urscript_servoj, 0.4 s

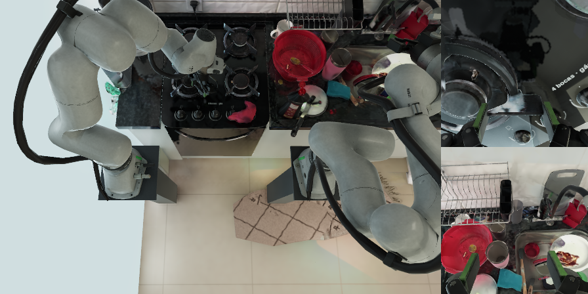R joints -7 -70 -42 -173 -11 158 -32, 352 -612 439, 84 0 -55, 0 -100 -1, 90. L joints -19 27 -20 -132 18 145 -7, 355 97 46, -13 12 -98, -71 -71 0, 75. Camera -249 9 1227, 27 -1 -96, 0 -100 1
servoj([-0.1209, -1.2168, -0.7287, -3.0126, -0.1919, 2.7622, -0.5512]) # right
rq_move(1) # right
servoj([-0.3387, 0.4658, -0.3535, -2.2968, 0.3116, 2.5342, -0.1213]) # left
rq_move(45) # left

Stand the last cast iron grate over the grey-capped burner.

servoj([-0.3416, 0.4751, -0.3520, -2.2827, 0.3125, 2.5296, -0.1222]) # left
rq_move(159) # left
